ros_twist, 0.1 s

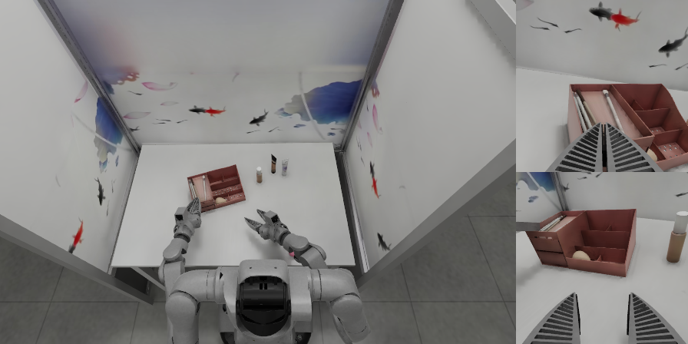R 394 51 85, 64 58 -50, 60 -79 -13, 64. L 462 318 119, 92 -8 -37, -3 -99 14, 2. Camera -183 -6 1360, 54 2 -84, 0 -100 -3

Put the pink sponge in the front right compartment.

right_twist: {linear: {x: -0.143, y: -0.187, z: 0.000}, angular: {x: -0.14, y: 0.00, z: 0.09}}
right_gripper: {position: 0.067}
left_twist: {linear: {x: 0.000, y: 0.000, z: 0.000}, angular: {x: 0.00, y: 0.00, z: 0.00}}
left_gripper: {position: 0.002}
